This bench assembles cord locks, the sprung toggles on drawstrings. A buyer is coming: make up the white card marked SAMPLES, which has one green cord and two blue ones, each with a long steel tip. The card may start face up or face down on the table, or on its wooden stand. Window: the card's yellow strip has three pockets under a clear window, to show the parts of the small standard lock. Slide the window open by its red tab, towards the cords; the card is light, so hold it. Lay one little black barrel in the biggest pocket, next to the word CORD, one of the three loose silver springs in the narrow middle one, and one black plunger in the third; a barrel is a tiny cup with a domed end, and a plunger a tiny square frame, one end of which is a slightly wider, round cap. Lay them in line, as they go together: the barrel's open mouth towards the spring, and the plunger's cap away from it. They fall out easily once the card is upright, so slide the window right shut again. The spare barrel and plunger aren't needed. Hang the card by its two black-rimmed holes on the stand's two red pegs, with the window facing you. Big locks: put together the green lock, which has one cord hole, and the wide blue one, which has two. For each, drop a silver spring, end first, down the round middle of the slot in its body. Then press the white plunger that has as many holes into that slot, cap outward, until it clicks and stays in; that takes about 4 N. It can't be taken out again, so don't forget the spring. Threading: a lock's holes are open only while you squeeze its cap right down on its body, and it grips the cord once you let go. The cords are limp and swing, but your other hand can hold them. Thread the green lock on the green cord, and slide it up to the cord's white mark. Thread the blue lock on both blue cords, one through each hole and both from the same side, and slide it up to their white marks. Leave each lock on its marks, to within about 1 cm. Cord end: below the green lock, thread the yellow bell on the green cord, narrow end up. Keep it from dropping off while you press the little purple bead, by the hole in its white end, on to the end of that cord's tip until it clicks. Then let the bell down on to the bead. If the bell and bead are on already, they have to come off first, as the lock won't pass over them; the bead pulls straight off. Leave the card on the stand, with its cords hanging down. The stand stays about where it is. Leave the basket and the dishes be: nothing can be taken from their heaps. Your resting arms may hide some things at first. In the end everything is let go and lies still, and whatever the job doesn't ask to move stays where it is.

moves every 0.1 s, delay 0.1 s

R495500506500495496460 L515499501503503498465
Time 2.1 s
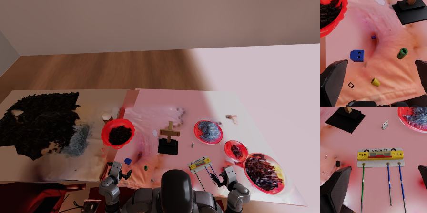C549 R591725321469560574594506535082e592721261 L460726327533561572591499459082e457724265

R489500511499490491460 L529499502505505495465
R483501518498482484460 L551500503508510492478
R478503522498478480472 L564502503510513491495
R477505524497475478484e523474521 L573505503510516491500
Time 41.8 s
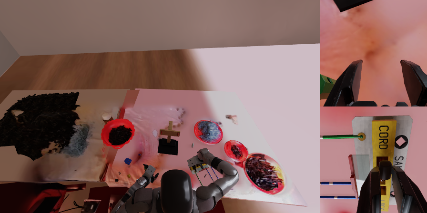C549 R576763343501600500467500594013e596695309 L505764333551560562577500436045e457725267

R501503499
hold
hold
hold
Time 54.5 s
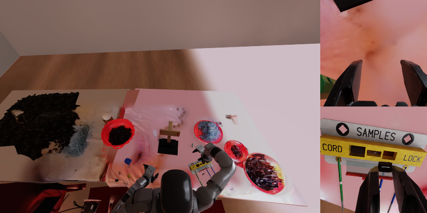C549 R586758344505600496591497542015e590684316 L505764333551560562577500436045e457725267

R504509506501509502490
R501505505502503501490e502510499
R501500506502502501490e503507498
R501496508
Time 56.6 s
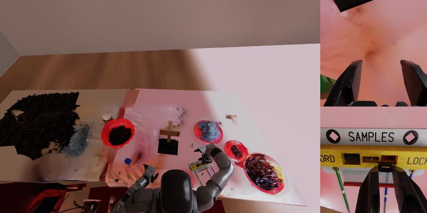C549 R586763343501600495593501536015e590689317 L505764333551560562577500436045e457725267

R503500505
R503498505
R503498505
R503498505
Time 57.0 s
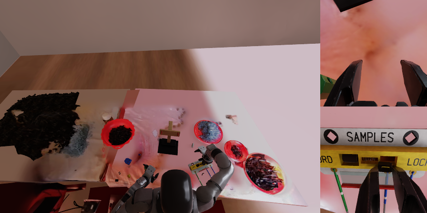C549 R586763343500600495593502536015e590689316 L505764333551560562577500436045e457725267

R503498505
R502498505
R502497505
R503497504
R503497504
R503497505
R503497505
R503497505
R503497505
R503497505
R503497505
R503497506
R503497506
R503497505
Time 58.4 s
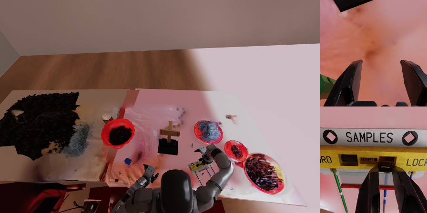C549 R587763344500600495594501535015e590689316 L505764333551560562577500436045e457725267

R501498504
R501498504
R501498504
R501498504
R501498504
R501498504
R501497504
R501498504
R501498504
R501498504
R500498503
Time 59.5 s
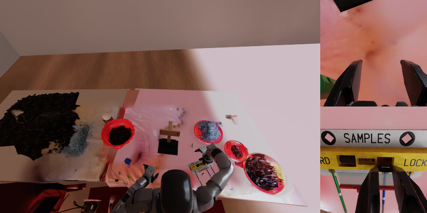C549 R587763344500600496594501535015e590689316 L505764333551560562577500436045e457725267

R500498503
R500498503
R500498503
R500498503
R500498503
R500498503
R500498503
R500498503
R500498504
R500498504
R501498504
R501498503
R501498503
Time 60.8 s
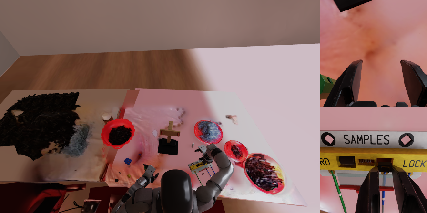C549 R587763345500600496594501535015e590689317 L505764333551560562577500436045e457725267

R500498502
R500498502
R500498502
R500498502
R500498502
R500498502
R500498503
R500498503
R500498502
R500498502
R500498502
R500498502501500500514 L512492495501505499500
R500498502501500500509 L523483489502510498500
R500498502501500500505 L544478487502518497500
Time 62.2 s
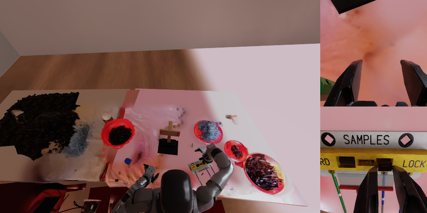C549 R587763345501600496594501535024e590689317 L508761332554559560574500433045e458726270

R500498502 L558479488502521497500
R500490502 L568489494502521497500
R499483502 L569500495500520498500
R495478501500491502500 L568512501500518500500
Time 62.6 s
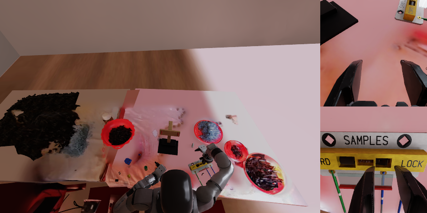C549 R588761346501600498593500536024e590687316 L531753331572551547555501416045e463732281

R490477501499482503500 L566518505500516501500
R489482502498472504500 L562522508500514502500
R489487502498468506500 L560523511500513501500
R490490501498467508500 L547519509500510501500
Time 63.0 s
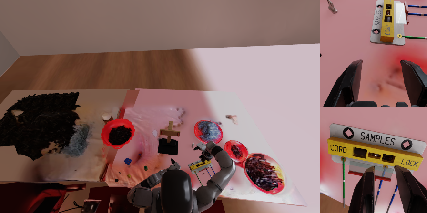C549 R584754347496600496580506559024e590683316 L554758334579551535539502408045e477737294

R489491501498466510500 L533516508501507501500
R491492501498466511500 L516510504501504501500
R492492501498466512500 L509503502
R494492501498468513500 L504498500e505501498
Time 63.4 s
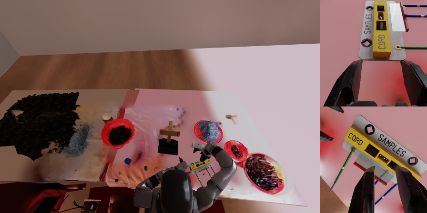C549 R580751347484598489549518586024e590682316 L561763336580552530534501406045e484738299

R495493499498468514500 L504496500e505501498
R497496496499468514500 L503496501
R498497496501468515500 L503496502
R501500493504468515500 L503496501
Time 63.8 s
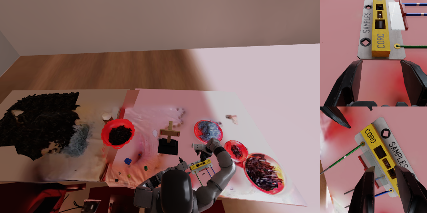C549 R579750346473594478510525596024e591685315 L561763336580552530534502406045e485738299

R504503491508468514500 L504496501
R512509486514471507500 L504496501
R520514482519474502500 L503495501
R518516480517483497500 L503496501
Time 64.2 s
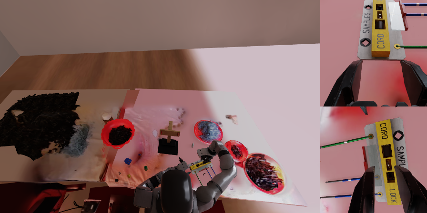C549 R583753343471594483475510596024e594688312 L561763336580552530534502406045e485738299

R515517481513491495500 L503496501
R507511489507496496500 L503496501
R503505495503499498500 L503496501
R500502499 L503496501
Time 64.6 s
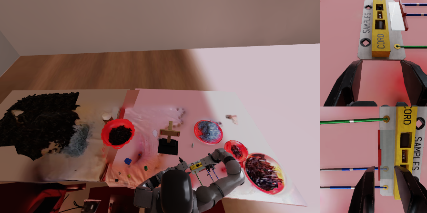C549 R586757338477597491467501594024e598685306 L561763336580552530534502406045e485738299

L503496501
L502497501
L501498500
hold
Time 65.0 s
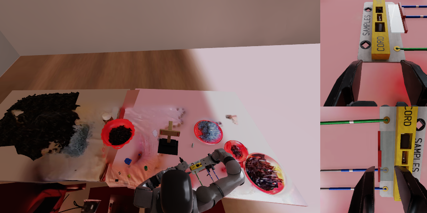C549 R587757338477597492467500594024e598686306 L562762336581551530533502406045e486738299

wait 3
R500506497 L506503503
R499511495499500499500 L512507505499500500500
R498515494 L516511507
R495516495 L517513506
R496513496 L512511504
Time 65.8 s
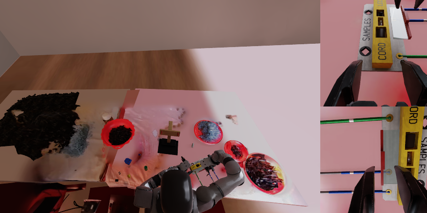C549 R586761336477597491468501595024e598687306 L567765338581551530534501406045e490737301

R497509498 L508509502
R498505499 L504505500
R498503499 L503501499
hold
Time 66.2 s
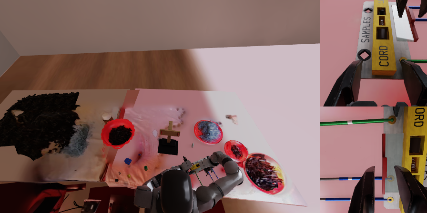C549 R586763336477597492468501595024e598688307 L568767339580552530534501406045e492737301

R499501499 L502500499
R498501499 L502500499
R498501498
R498501499 L502499499
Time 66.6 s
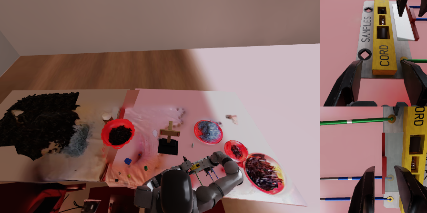C549 R586763336477597492468501595024e598688307 L568767339580552530534501406045e492737302

R499501498 L502499499
R499501498
R499501499
R499501498
R499501499
R498501498
R498500498
R498500498500499500476 L500500499500500501469
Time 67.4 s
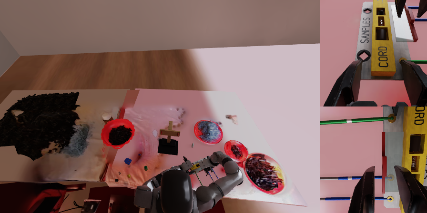C549 R586763336478597492468501595024e598688307 L569767339581551529533502406045e493737302

R498501498500499500477 L500500499500499501469
R499500499500499500490 L500500500500499500481
L500500500500500500489
L500500500500500500489
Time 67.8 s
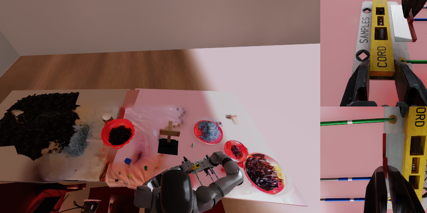C549 R586763336477597492468501595005e598688307 L569767338580552529533502406026e493737302

L500500500500500500489
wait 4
R498500503
R497500506
R495500511
R494501513
R494501514
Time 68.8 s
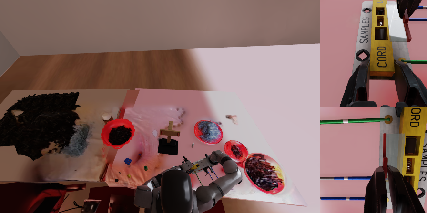C549 R585763339478597492466501594005e596689309 L569767338580552530534502406026e493737302

R494501513
R496501510
R497501508
R497501505
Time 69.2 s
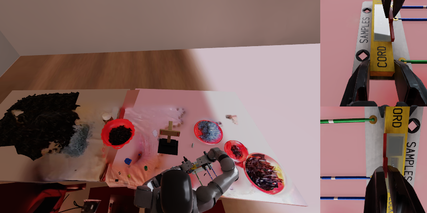C549 R583763343478597492466501594005e594690312 L569767339580552530534502406026e493737302

R498501504
R498501502
R499501502
R499501502
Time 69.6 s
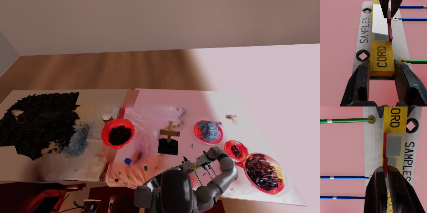C549 R583763343479597491466502594005e594691312 L569767339580552530534502406026e493737302

R499501502
R499501502
R499501502
R499501502
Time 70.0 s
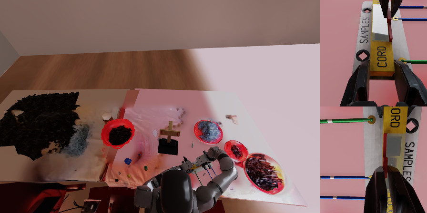C549 R583763343478597490466502594005e594691313 L569767339580552530534502406026e493737302

R498501502
R498501502
R498501502
R498501502
R498501501
R498501501
R498501502500501501515
R498501502500501501515
R499500502500501501511
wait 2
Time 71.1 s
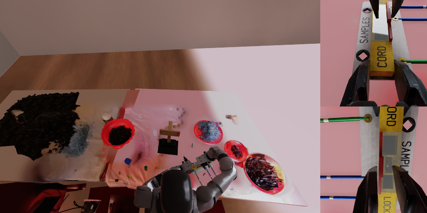C549 R583764344479597491466502594018e593691313 L569767338580552529533502406026e493737302

R498500500
R498500500
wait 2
R500492501
R502485501
R504468502
